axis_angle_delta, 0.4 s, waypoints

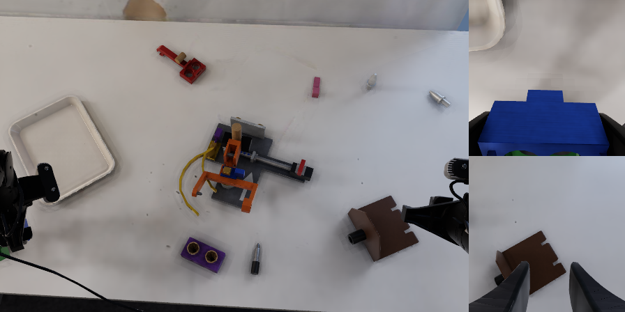R 227 -315 243, 58 -7 -81, -10 -99 2, 30. L 212 442 70, -12 25 -96, -88 -47 -2, 78. Camera -1 -14 873, 43 4 -90, 6 -100 -2

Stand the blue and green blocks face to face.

right position: -0.1 -0.1 0.5; rotation: 0.03 -0.96 -0.28 1.6
left position: -0.8 1.2 -1.6; rotation: -0.03 0.12 0.99 4.3; gripper: 3.7
